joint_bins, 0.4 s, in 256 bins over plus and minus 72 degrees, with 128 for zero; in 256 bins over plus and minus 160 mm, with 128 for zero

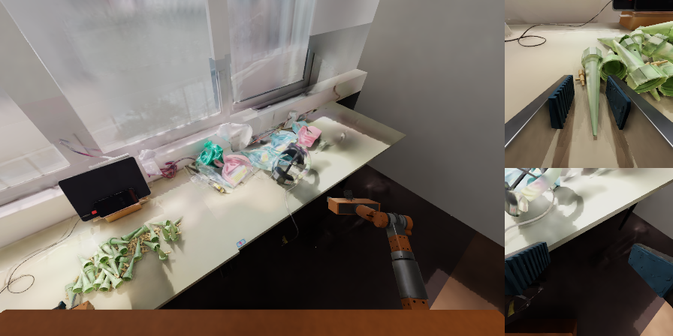R joints 111 -79 -85 -78 15 52 -8, 605 -389 99, 75 0 -67, -1 -100 -1, 88. L joints -55 -105 60 -96 27 -7 -32, 232 627 18, 76 49 -43, 54 -84 0, 35. Torso joints 267. Base. Camera 59 -1 841, 71 0 -71, 0 -100 0

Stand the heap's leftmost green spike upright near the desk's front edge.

128 128 128 128 128 128 128 255 127 128 128 129 128 127 128 8 128 128 128 128
